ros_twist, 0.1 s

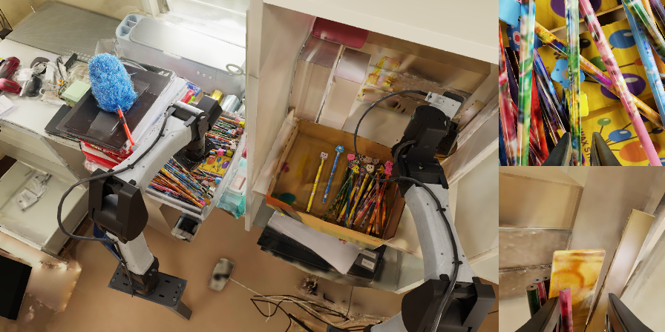R 504 -332 375, 81 -57 -14, -52 -81 27, 31. L 332 273 162, 11 15 -98, 91 -40 4, 15. Camera -97 -2 962, 50 13 -86, 28 -96 2

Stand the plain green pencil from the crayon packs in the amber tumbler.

right_twist: {linear: {x: -0.059, y: 0.028, z: 0.034}, angular: {x: 0.06, y: 0.08, z: -0.08}}
right_gripper: {position: 0.032}
left_twist: {linear: {x: 0.003, y: 0.007, z: -0.024}, angular: {x: 0.03, y: 0.05, z: -0.02}}
left_gripper: {position: 0.015}
